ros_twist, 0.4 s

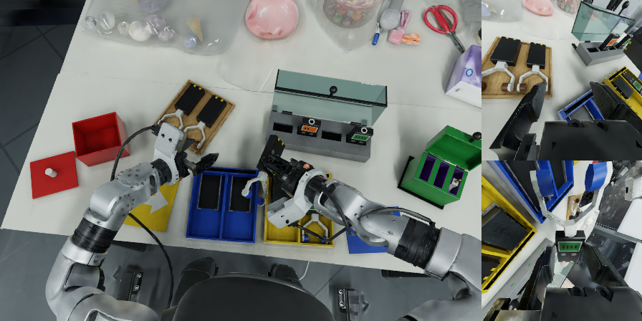R 303 -13 113, 49 67 -56, 16 57 81, 40. L 336 137 64, 70 -52 -48, -45 -85 27, 67. Camera 94 17 692, 34 5 -94, 15 -99 0

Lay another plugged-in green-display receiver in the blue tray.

right_twist: {linear: {x: -0.049, y: 0.043, z: -0.042}, angular: {x: -0.66, y: 0.12, z: 0.30}}
right_gripper: {position: 0.029}
left_twist: {linear: {x: -0.006, y: 0.065, z: -0.057}, angular: {x: 0.37, y: -0.31, z: 0.20}}
left_gripper: {position: 0.068}
